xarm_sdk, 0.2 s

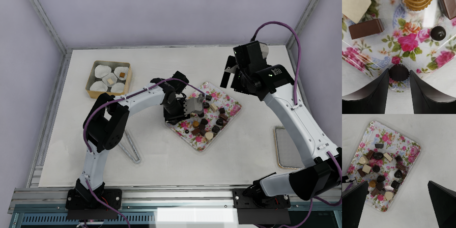R 327 -216 258, 68 -9 -72, -24 -96 -10, 87. L 317 5 25, 0 -36 -93, -100 -3 1, 28. Camera -171 0 948, 49 2 -87, 0 -100 -2
right.set_servo_cartesian([326.8, -216.1, 257.8, -171.8, -43.0, -19.7])
right.set_gripper_position(850)
left.set_servo_cartesian([316.9, 5.2, 24.5, 179.5, -21.0, -88.0])
left.set_gripper_position(276)

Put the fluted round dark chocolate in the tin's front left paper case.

right.set_servo_cartesian([326.9, -216.0, 258.0, -171.7, -43.0, -19.8])
left.set_servo_cartesian([317.2, 5.9, 43.6, 181.0, -22.7, -88.3])
left.set_gripper_position(215)
